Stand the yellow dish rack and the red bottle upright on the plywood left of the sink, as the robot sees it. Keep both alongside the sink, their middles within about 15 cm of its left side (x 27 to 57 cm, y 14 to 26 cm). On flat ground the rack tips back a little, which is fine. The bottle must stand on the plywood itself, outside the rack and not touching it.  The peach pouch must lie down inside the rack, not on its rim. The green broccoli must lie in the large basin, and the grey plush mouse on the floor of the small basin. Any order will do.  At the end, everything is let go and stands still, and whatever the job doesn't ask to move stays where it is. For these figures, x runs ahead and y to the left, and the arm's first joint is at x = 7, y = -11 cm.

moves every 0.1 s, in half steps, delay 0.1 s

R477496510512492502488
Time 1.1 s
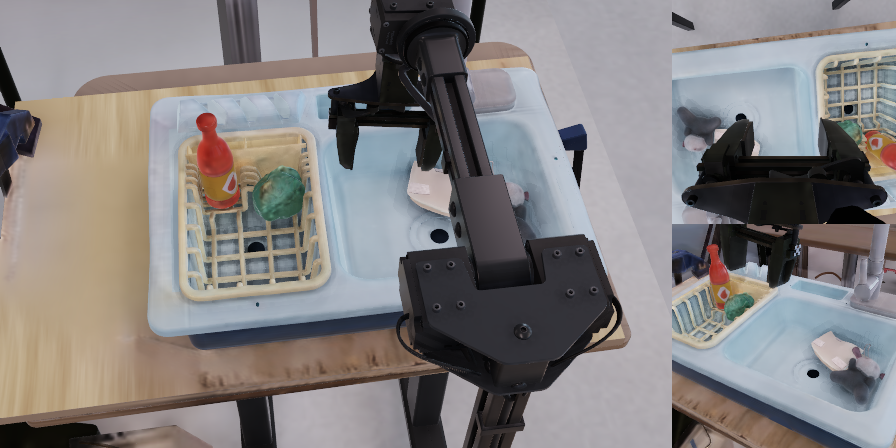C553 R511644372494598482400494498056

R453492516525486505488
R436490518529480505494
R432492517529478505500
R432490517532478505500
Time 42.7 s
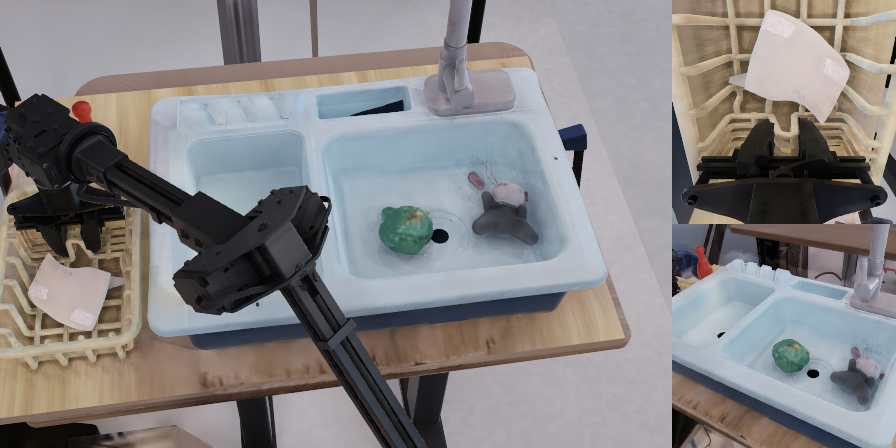C553 R439683377502600499401502488021

R498500499500498500535
R503500503500500500527
R505500507500502500507
R503502505
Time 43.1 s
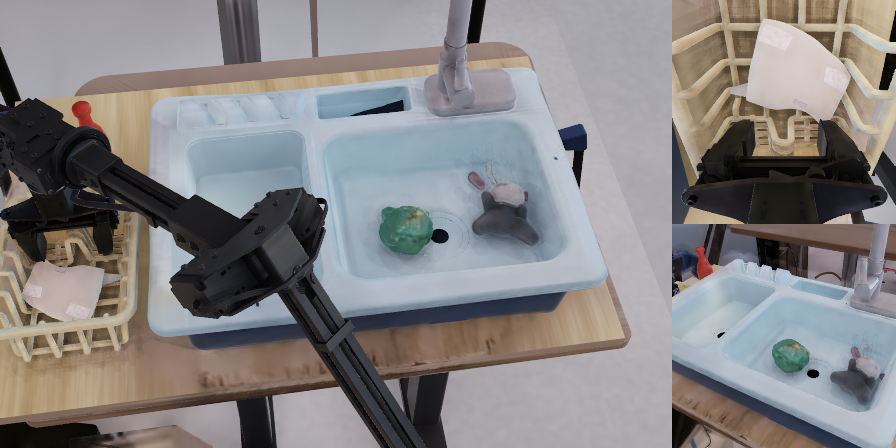C553 R438683376502600499401502487055

R503502505
R503500503
R504464501
R506428502
R530404504
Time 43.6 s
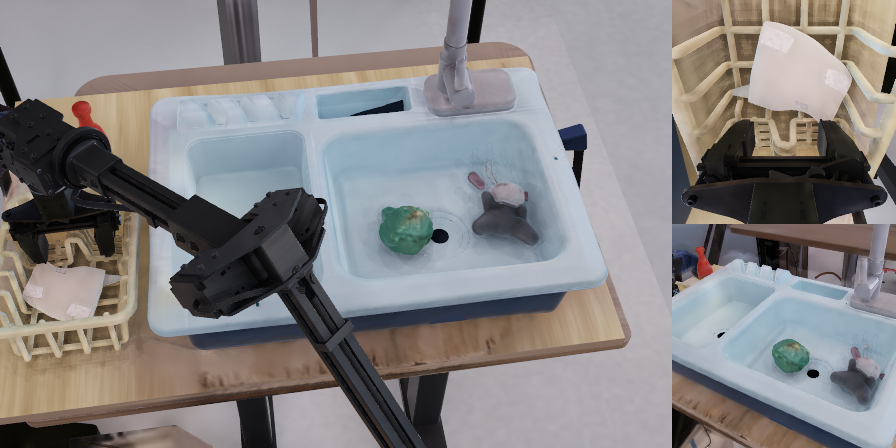C553 R439682376504600497401503487055

R551390510503502503500
R570416513503504500500
R578450515504506498500
R581470511503506497500
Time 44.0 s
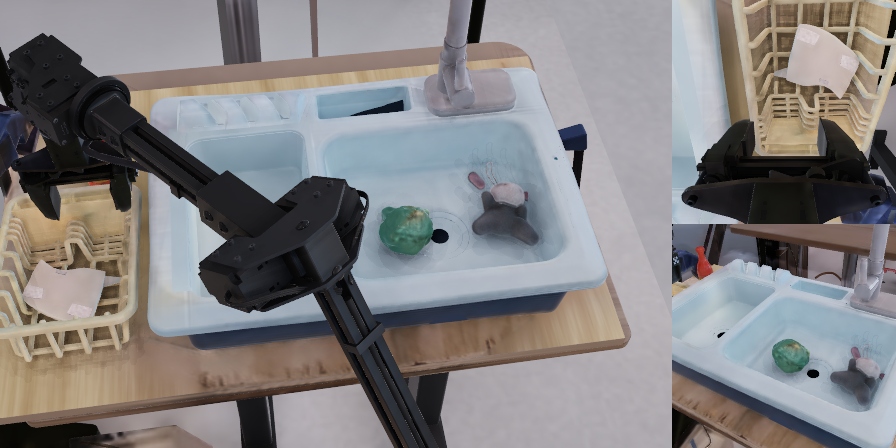C553 R447666377504600498401504488055

R556474510
R554478510503504500500
R566486510503504497500
R578486512503506497500
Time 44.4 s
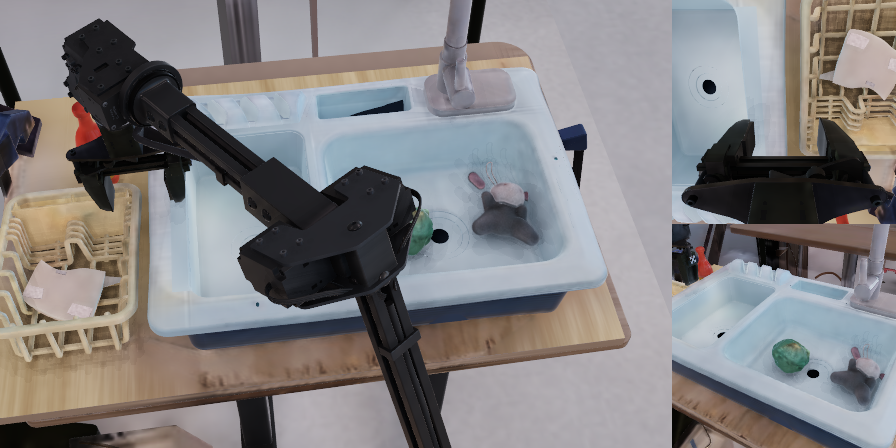C553 R459663377508600497401507489055

R558484511503506500500
R558484511503506500500
R568486509503502497500
R579486510503506497500
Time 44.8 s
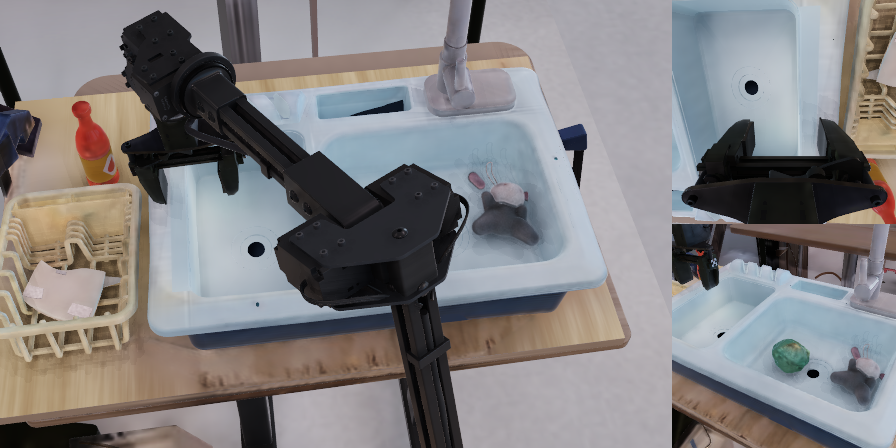C553 R471662379510599496401510491055

R559486509504506501500
R558486508504504498500
R567486506503504497500
R581486509503506497500
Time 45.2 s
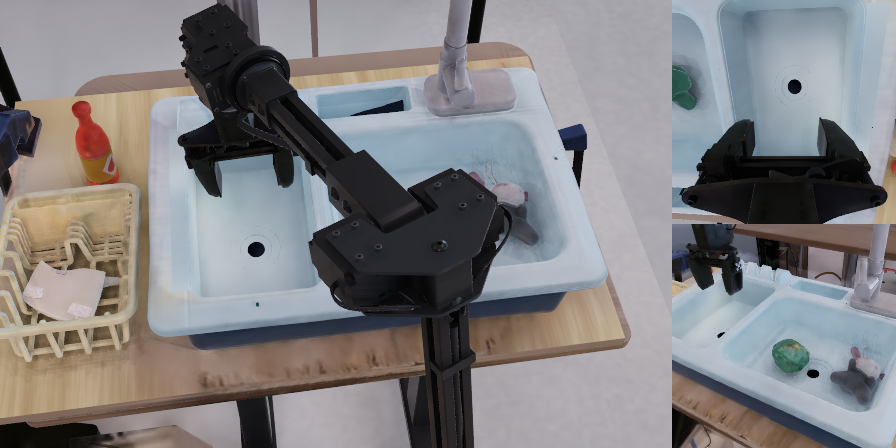C553 R484661380513599497401512492055

R559486509504506498500
R556488507504506498500
R567490506503504497500
R581488509503506497500
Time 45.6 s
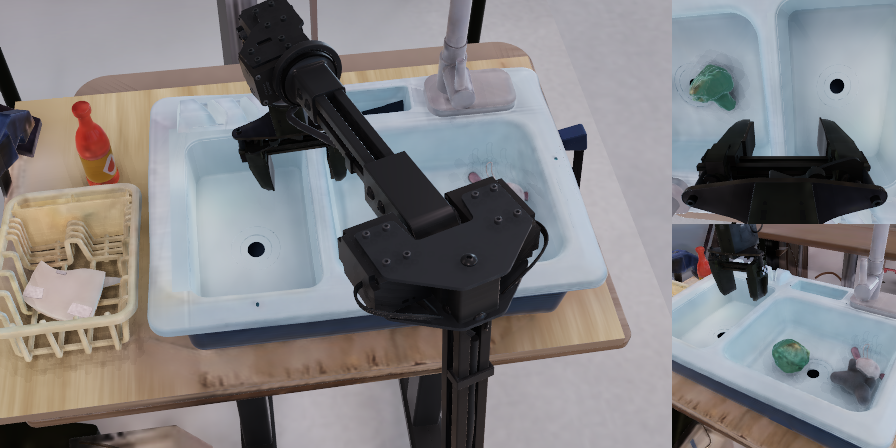C553 R495660381515599496401515494055

R561488508504506498500
R557488505504506498500
R567488506503504497500
R580488506503506497500
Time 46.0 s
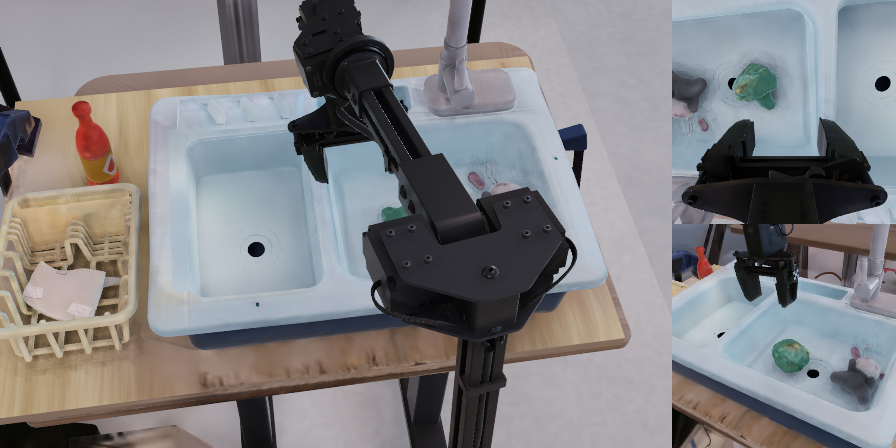C553 R509659383517598496402517496055

R559490504503506497500
R559490504503506497500
R569488504503504497500
R576488505504508495500
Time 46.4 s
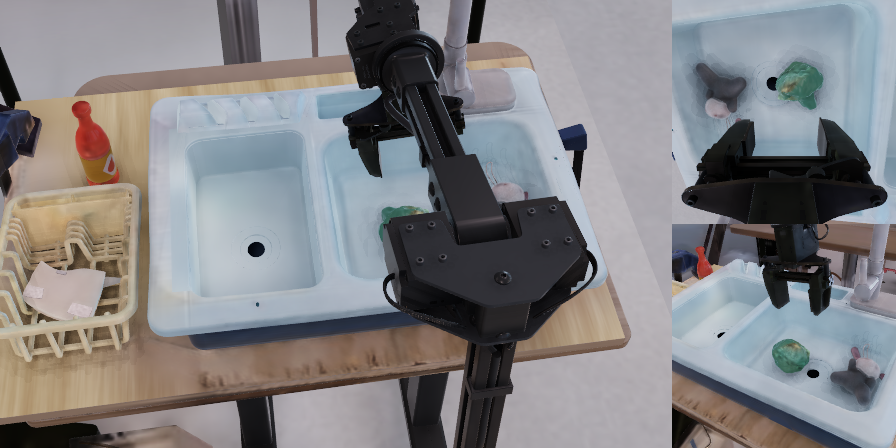C553 R520659384519598496402519497055

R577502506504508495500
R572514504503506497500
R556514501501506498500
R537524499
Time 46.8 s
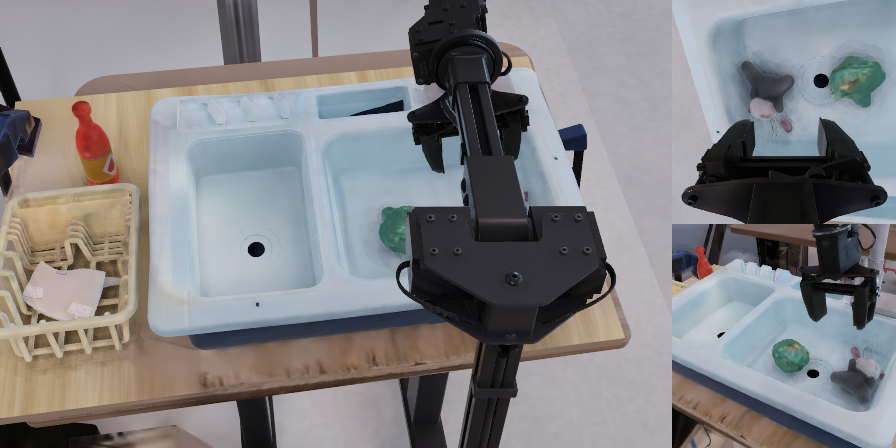C553 R533659385521598498402521501055

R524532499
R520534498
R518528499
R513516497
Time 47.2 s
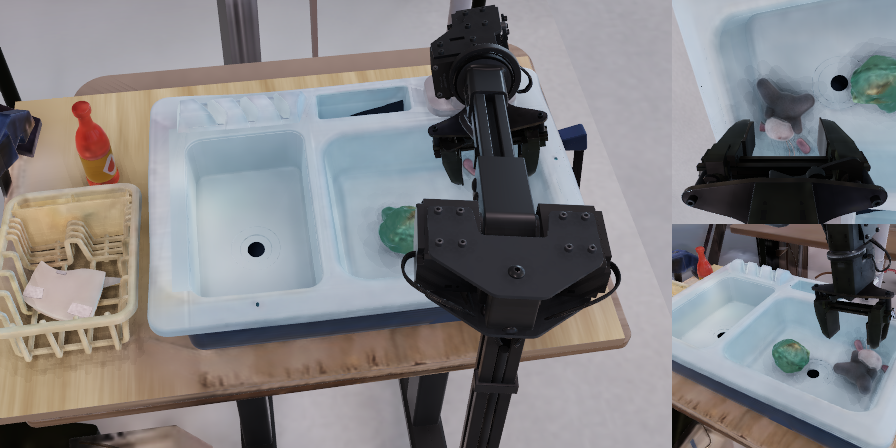C553 R537665386521598499402522502055

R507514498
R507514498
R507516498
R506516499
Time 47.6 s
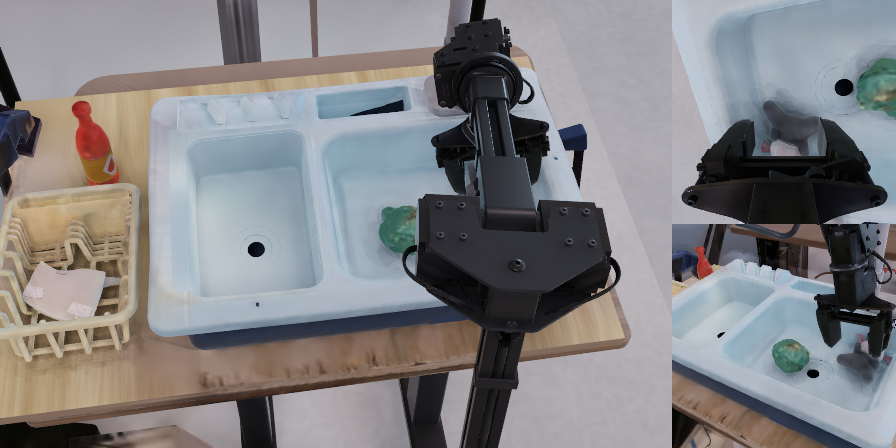C553 R538668386522598499402522502055

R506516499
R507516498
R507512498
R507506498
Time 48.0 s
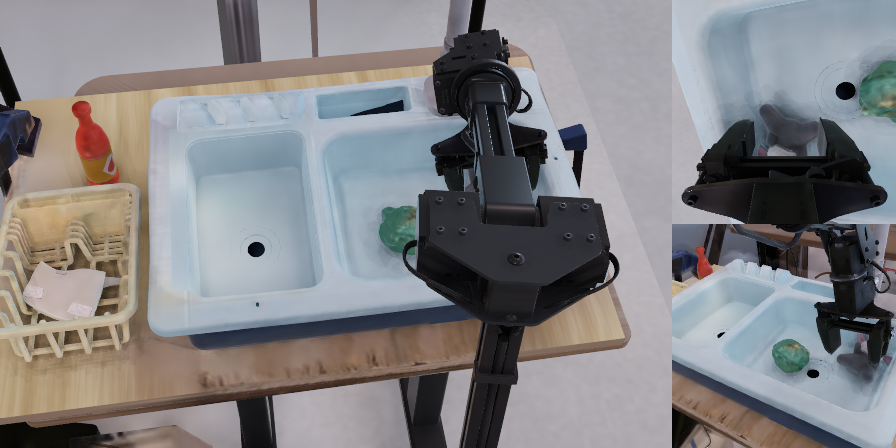C553 R538670386522598498402522501055

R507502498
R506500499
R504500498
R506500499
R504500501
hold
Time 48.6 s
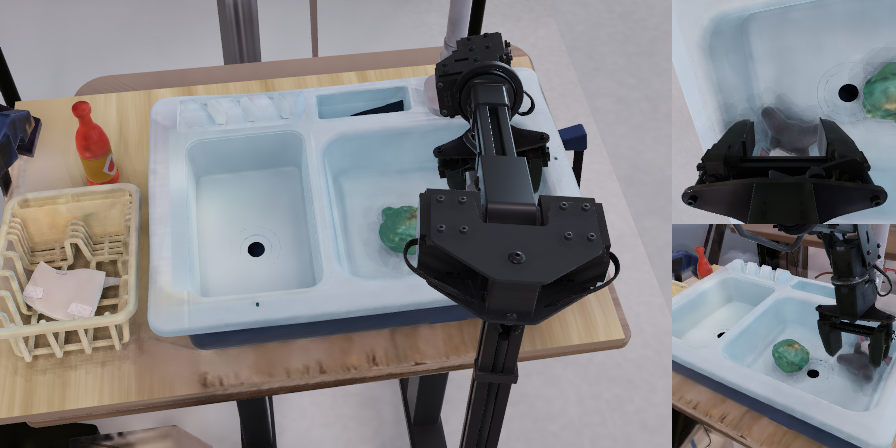C553 R539671386522598498402522502055

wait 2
R498502506508500499500
R496502512517500501500
R493500512520502504500
R494498511516502503500
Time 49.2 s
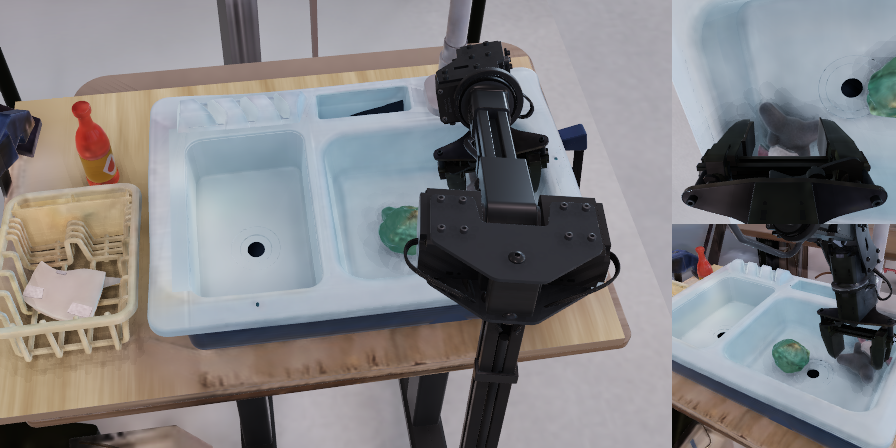C553 R539673387522598504402522502055

R495494509519502502500
R493494512523502503500
R493496512523502503500
R495494509519502502500
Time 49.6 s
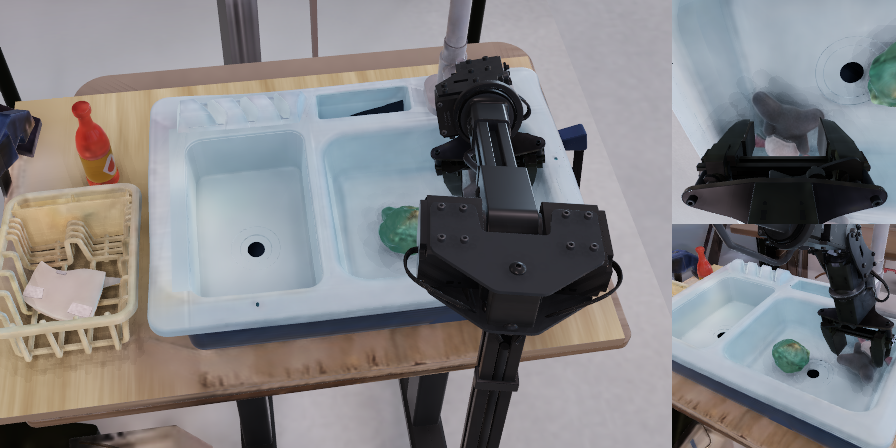C553 R538674390521596518402520506055

R495498506512502502500
R495502509509502502500
R492504509509500502500
R492506509509500502500
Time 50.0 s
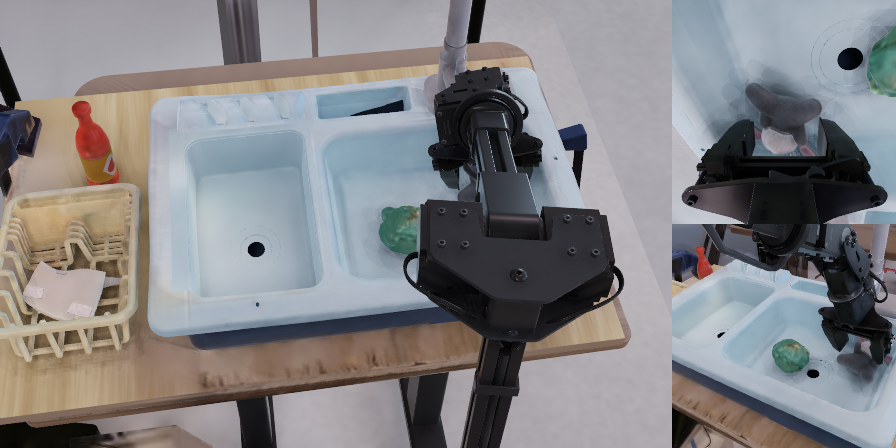C553 R537674392520595526402518508055

R492508509507500503500
R495508506
R495512503
R495516503
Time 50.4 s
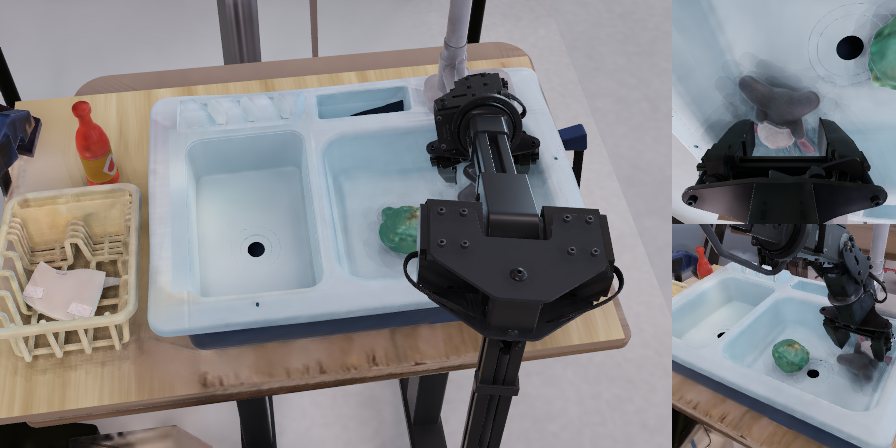C553 R537675394519593531402517509055

R495516503
R495516503
R495516503
R493514502
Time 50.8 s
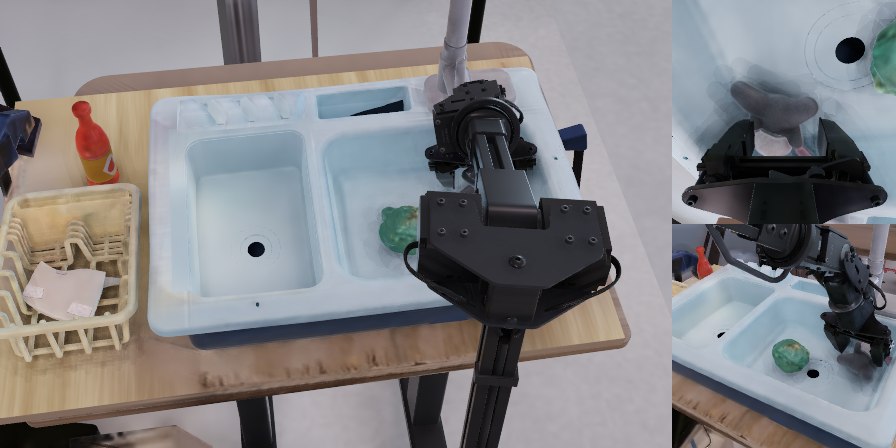C553 R537678395518593531402516510055

R494506501
R496502499
R496502499
R496502499
R494500501
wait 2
R498502499500500500460
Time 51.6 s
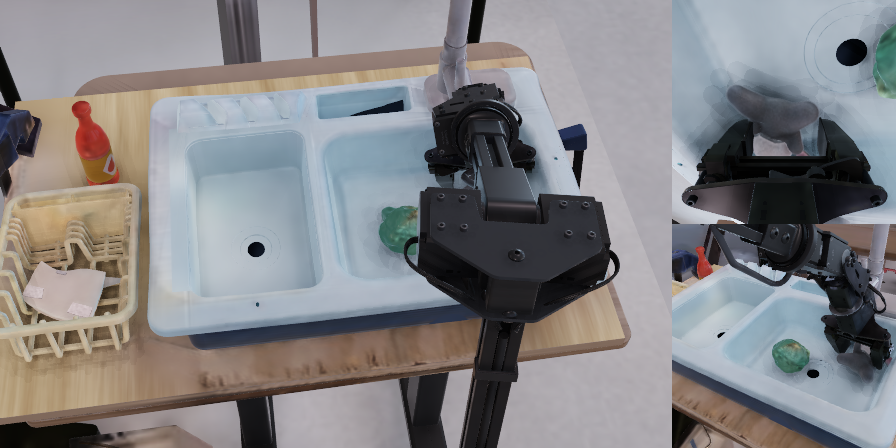C553 R537679395518593530402516510055

R498500499500500500460
R500500500500500500460
R499498502500500500468
R500500500500500500468
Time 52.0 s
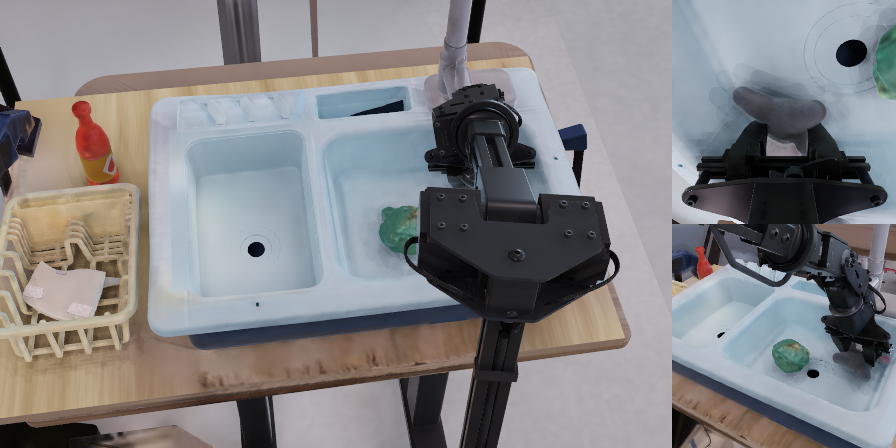C553 R537679395519593530402516510032

R500500500500500500468
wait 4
R498472493
R497442487
R481416479
R465398474506498499490
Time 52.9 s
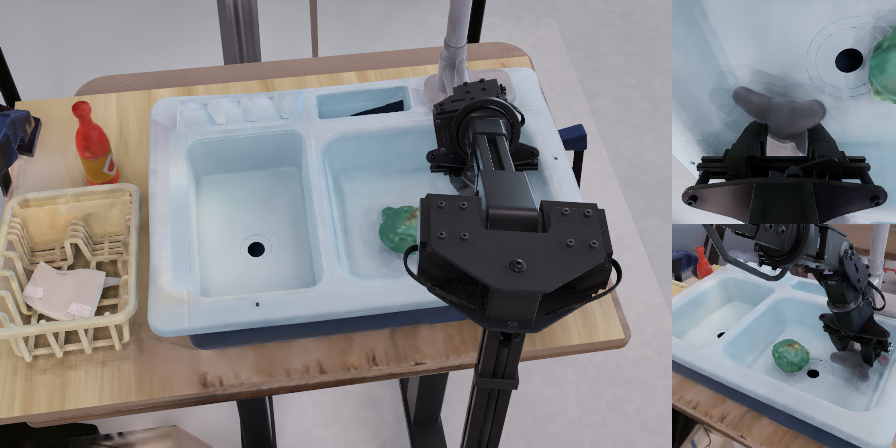C553 R537675392520595526402517511032

R448414478508510499490
R437438482508524499490
R452462489504514498490
R446474490503514500490
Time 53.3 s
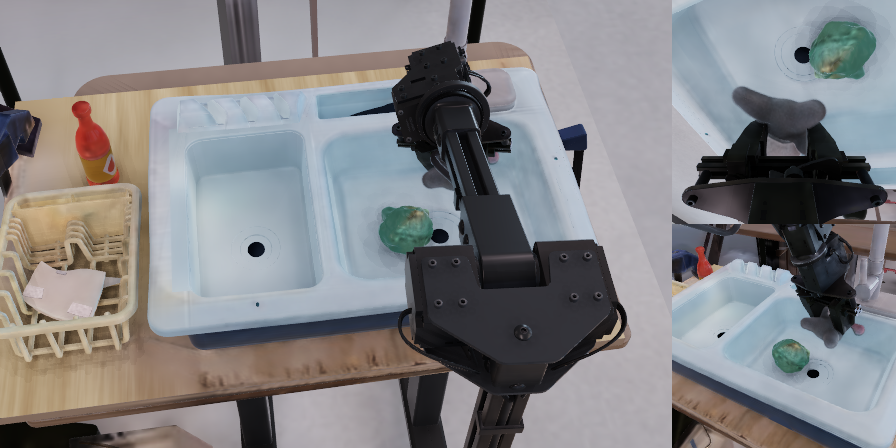C553 R527663387523594525404517522032

R439478487503526500490
R445482492504514498490
R442484492504514498490
R436486490503526500490
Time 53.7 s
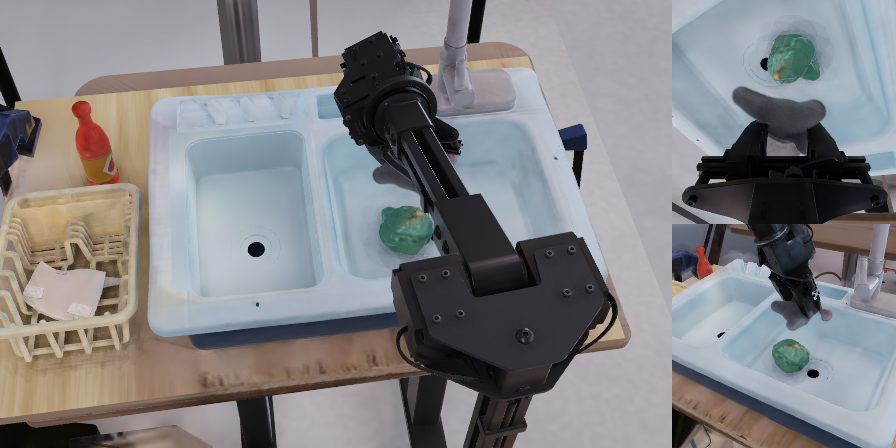C553 R517660385527594523409517538032

R444488493502516501490
R444494490498514499490
R438494488500526497490
R445494492501516498490
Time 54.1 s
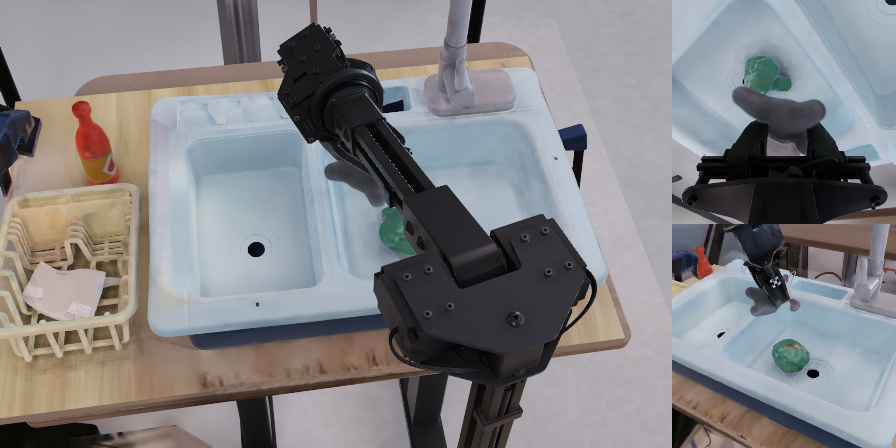C553 R505657382532593517420517557032

R444498490500514500490
R438498488498526499490
R445500492498516499490
R446516490498514499490
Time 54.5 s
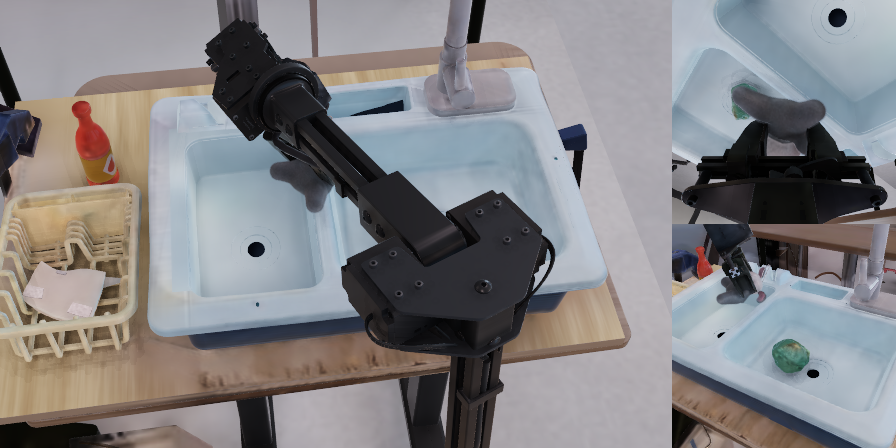C553 R496657381535593513428517567032

R443526487500524500490
R455522489498516499490
R464538491
R471550495
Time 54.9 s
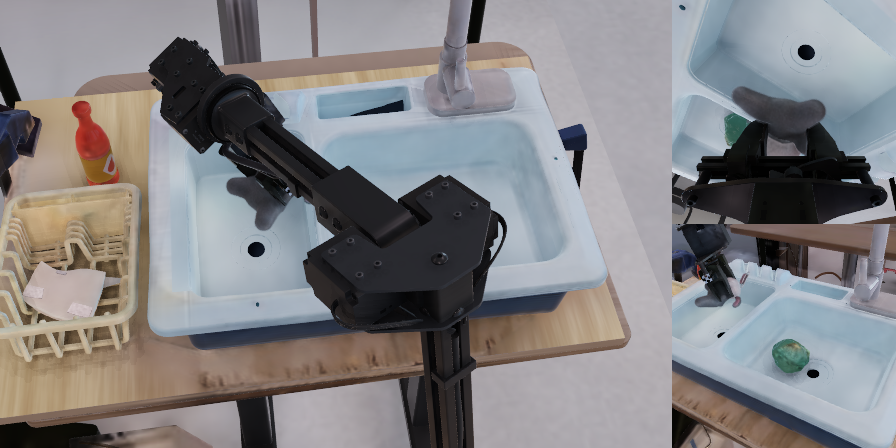C553 R487662379538592509437518576032

R478542495
R487538494
R493536497
R495536496
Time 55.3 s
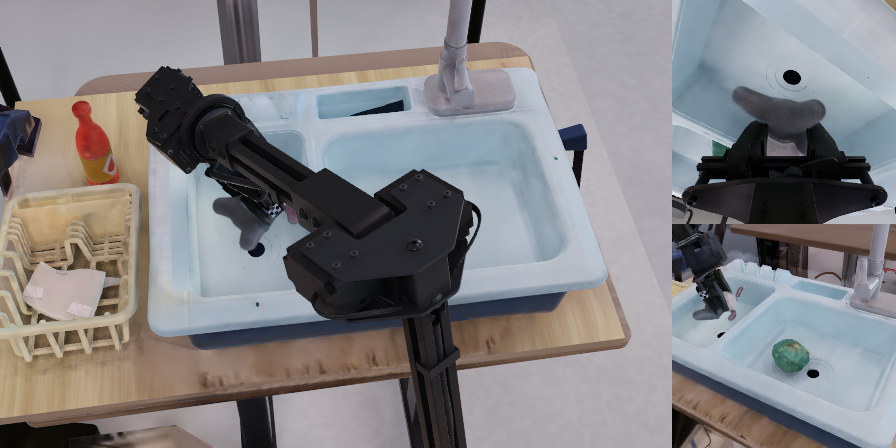C553 R484669379537592510437517576031

R497530497
R496516499
R496512499
R496514499
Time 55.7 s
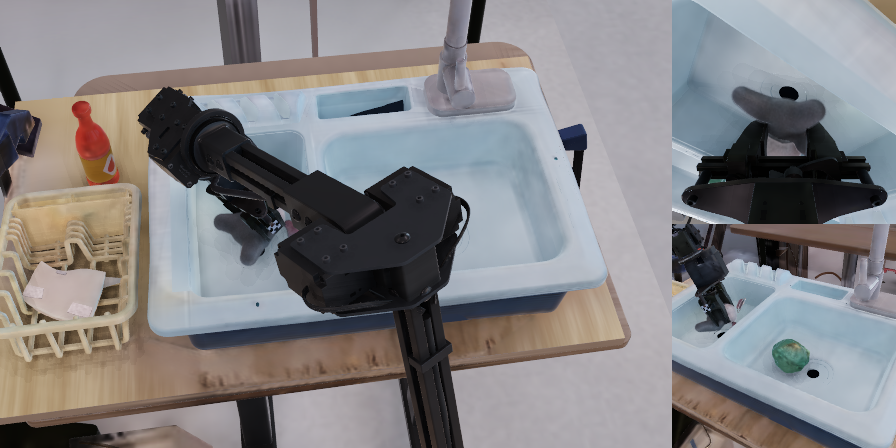C553 R483674379537592509438518576031

R498514499
R498516499
R497516500
R498514499
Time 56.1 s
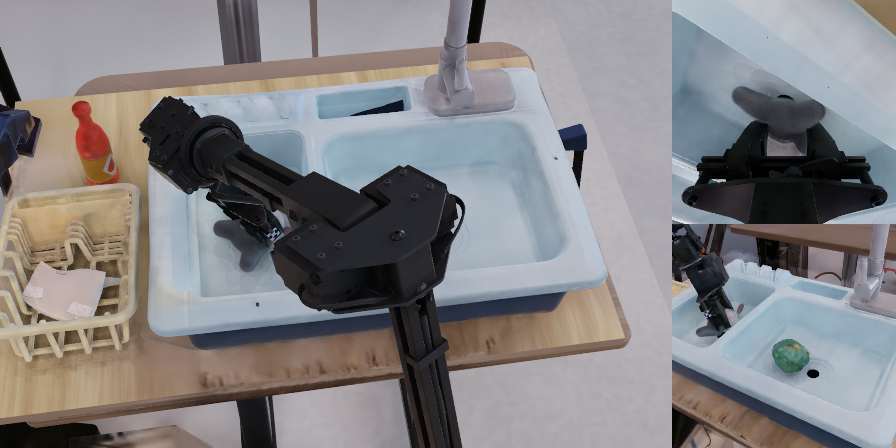C553 R483677379537593509437518576031

R498508499
hold
R498502499502498501471
R498500499502500501473
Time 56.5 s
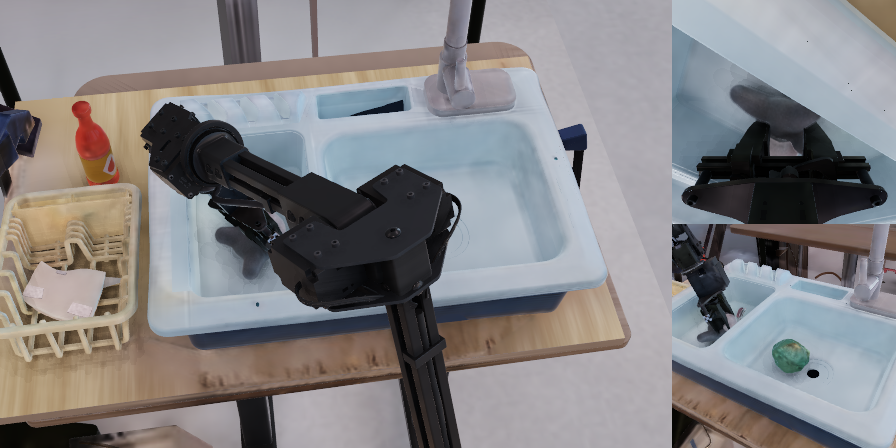C553 R483679378537593509437518576027

R498500499500500500473
R500498500500500500473
hold
R498500499500498500529
R499500502500500500529
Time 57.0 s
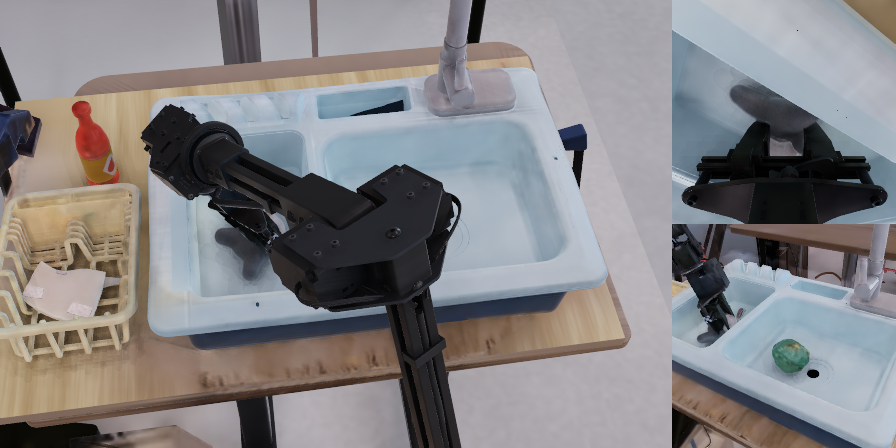C553 R483679378537593509437517576030

R500498500500500500523
R500500500500500500505
hold
hold
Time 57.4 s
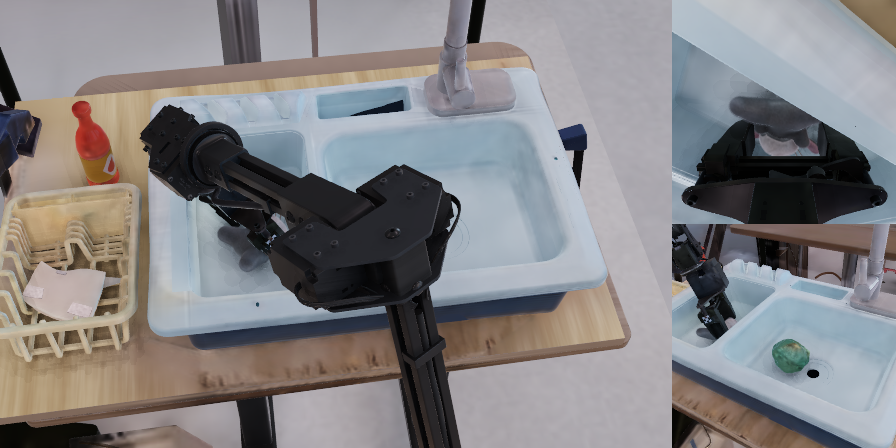C553 R483679378537593509437517576055

hold
R500478500
R500454500
R500430500
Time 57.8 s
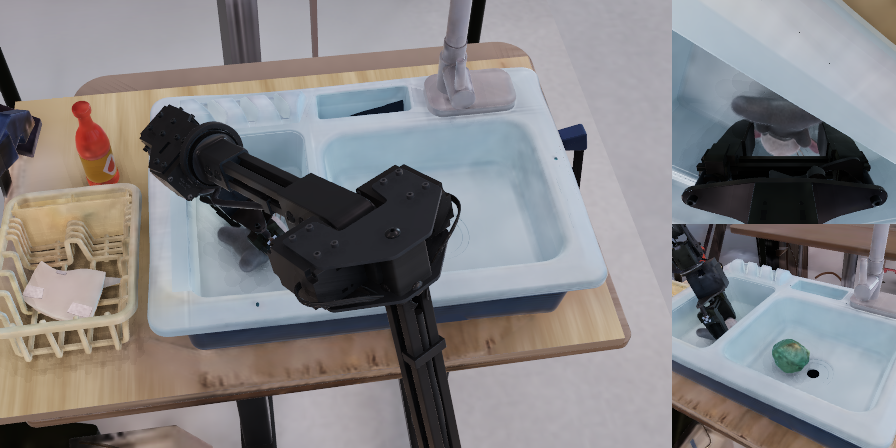C553 R483678378538592508438519576055

R496410502502500504500
R495404503503500505500
R496404502
R499440502
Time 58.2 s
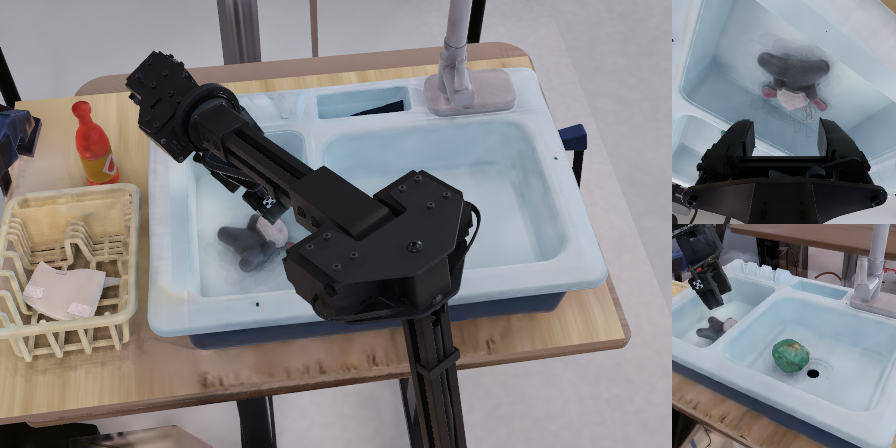C553 R483662378539592507438520576055

R499478502
R501494498
R501494498
R501494498
R500494497
R501494498
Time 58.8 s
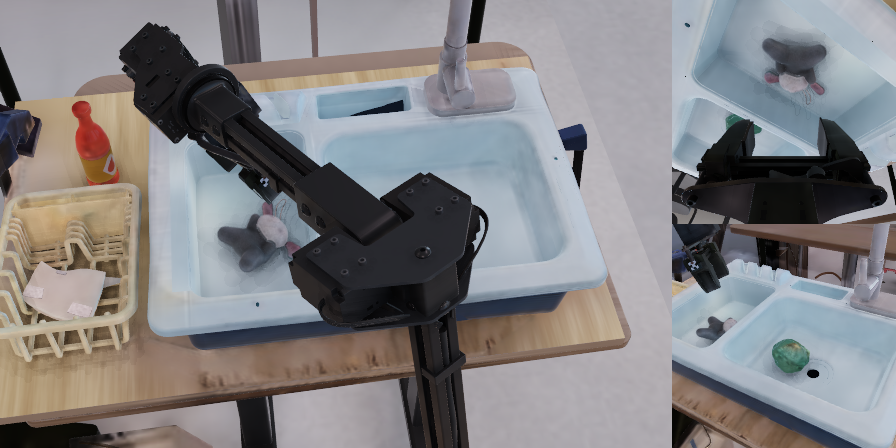C553 R483658378538592508438518576055

hold
hold
hold
hold
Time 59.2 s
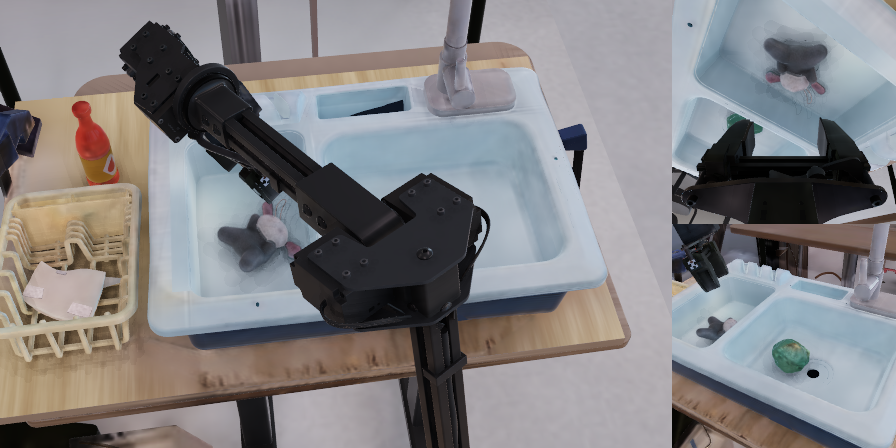C553 R483657378537592508438518576055

hold
hold
hold
hold
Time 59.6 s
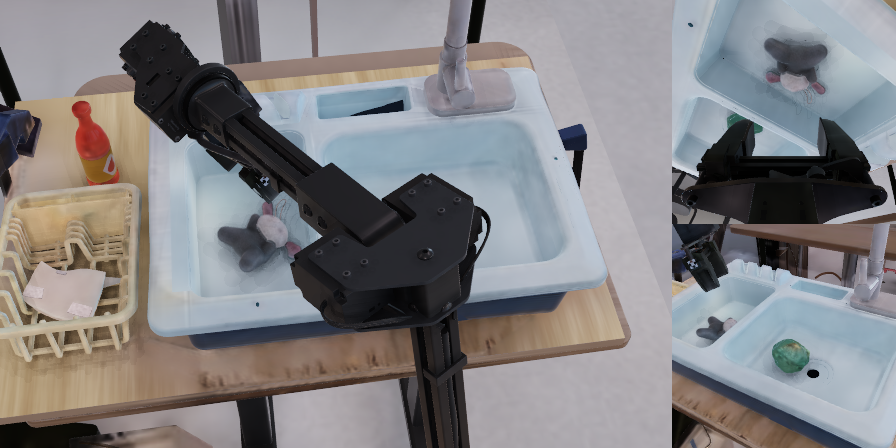C553 R483657378537592508438518576055

hold
hold
hold
hold
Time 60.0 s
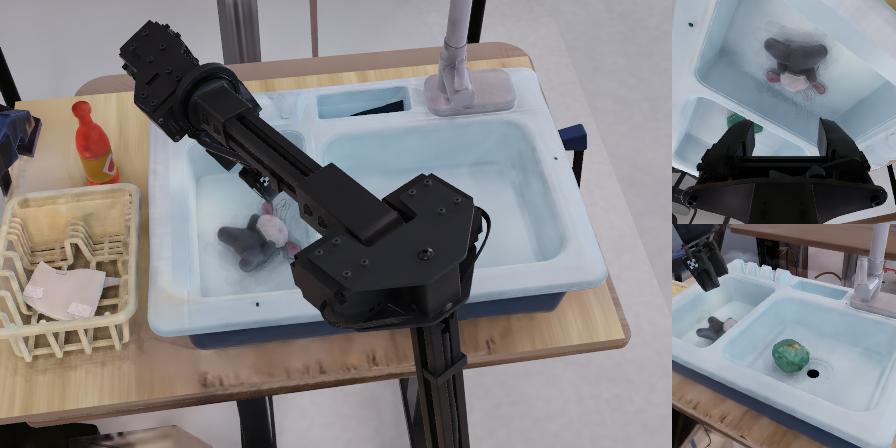C553 R483657378537592508438518576055

hold
hold
